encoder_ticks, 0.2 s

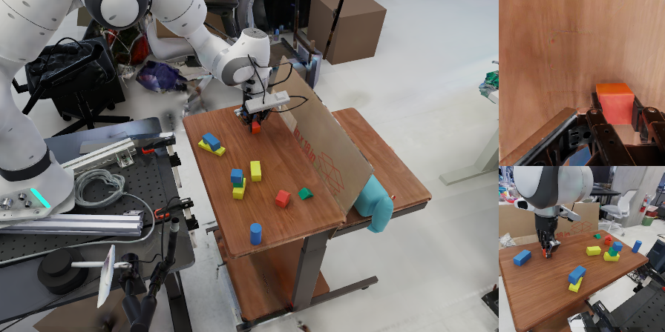R joints 8 49 7 -99 -9 147 -76, 634 163 16, 0 0 -100, -99 -11 0, 29. Camera 346 -739 837, 19 65 -73, 96 -29 -1
2135,2603,2127,922,1947,3722,1179,29

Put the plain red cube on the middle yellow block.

2135,2603,2127,922,1947,3722,1176,0
